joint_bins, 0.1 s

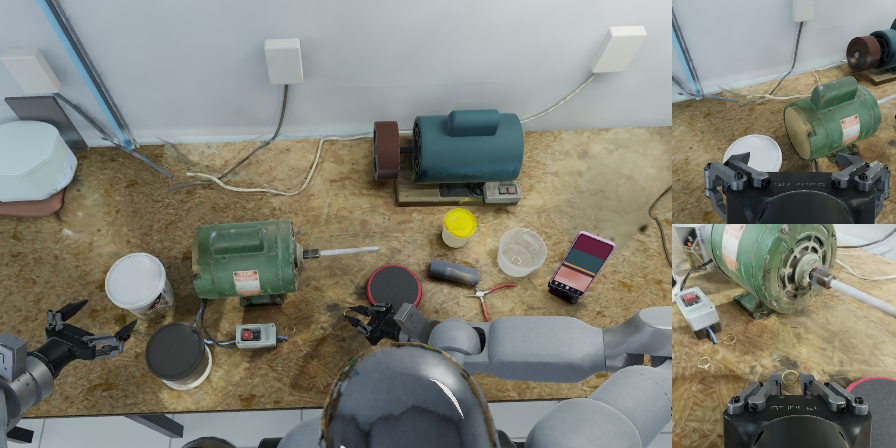R joints -12 40 -75 119 63 -13 25, 368 27 35, 47 63 -61, 80 -60 -1, 21. L joints 143 -52 -113 -122 -52 35 51, 303 456 280, 74 -30 -60, -39 -92 -1, 102. Camera -41 46 1210, 48 0 -88, -3 -100 -2

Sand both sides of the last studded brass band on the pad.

130 125 129 126 129 129 123 46 128 128 128 128 128 128 128 255
